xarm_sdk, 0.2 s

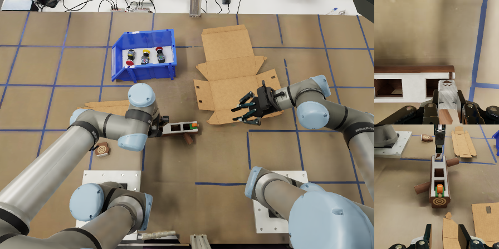R 328 -151 173, -7 76 -64, 100 9 0, 36. L 299 183 98, -1 1 -100, -8 100 1, 24. Camera 28 52 959, 31 -1 -95, 0 -100 1
right.set_servo_cartesian([328.2, -150.7, 173.3, -179.7, -50.0, 95.0])
right.set_gripper_position(347)
left.set_servo_cartesian([299.3, 182.7, 97.9, 179.6, -0.3, -175.3])
left.set_gripper_position(232)

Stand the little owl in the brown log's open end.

right.set_servo_cartesian([328.4, -150.8, 173.4, -179.7, -50.1, 94.9])
right.set_gripper_position(344)
left.set_servo_cartesian([299.7, 183.3, 93.9, 179.6, -0.3, -175.0])
left.set_gripper_position(0)
